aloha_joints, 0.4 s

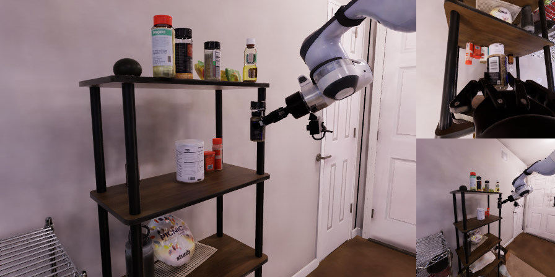R joints 19 4 -41 -116 84 139 -105, 687 -165 206, 81 35 -47, -41 91 -3, 52. Camera 119 540 293, 75 -64 -15, -65 -76 -1
[0.324, 0.072, -0.721, -2.024, 1.468, 2.428, -1.833, 0.59]

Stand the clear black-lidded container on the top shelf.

[0.317, -0.176, -0.688, -2.013, 1.102, 2.444, -1.492, 0.14]
